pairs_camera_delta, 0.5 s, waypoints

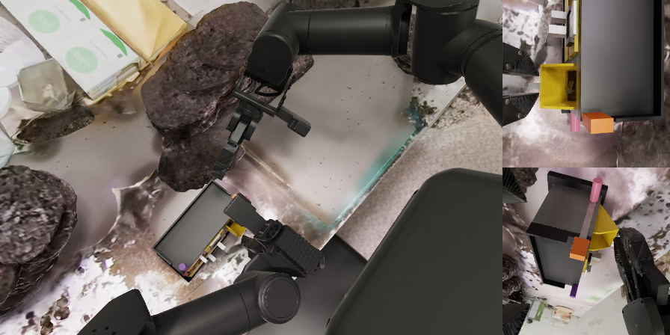R -72 20 811, -44 84 33, -12 30 -95, 108. L 1 158 873, -29 7 95, 62 -74 24, 23. Camera 946, 0 -31 -95

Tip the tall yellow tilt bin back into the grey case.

R: position x=+0 y=+0 z=+0 grip=+1 | L: position x=-3 y=+0 z=+11 rotation rx=+0.0 ry=+0.1 rz=+0.0 grip=-5
